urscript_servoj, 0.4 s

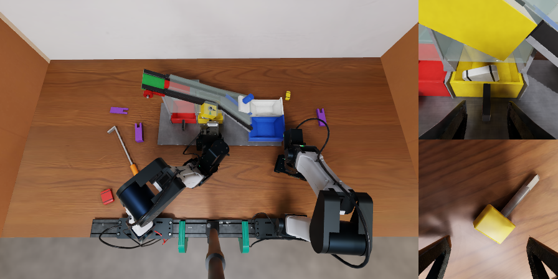R joints -3 87 39 -43 17 19, 210 -308 31, -2 -29 -96, -36 -89 28, 75. L joints -47 111 41 38 -42 -22, 372 13 79, 93 -1 -38, -1 -100 0, 40. Camera 49 9 891, 32 1 -95, 0 -100 -1
servoj([-0.0492, 1.5191, 0.6852, -0.7469, 0.2883, 0.3238]) # right
rq_move(56) # right
servoj([-0.8254, 1.9294, 0.7190, 0.6700, -0.7370, -0.3866]) # left
rq_move(149) # left

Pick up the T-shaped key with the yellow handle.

servoj([-0.0189, 1.4848, 0.7340, -0.7584, 0.3549, -0.0605]) # right
rq_move(46) # right
rq_move(152) # left
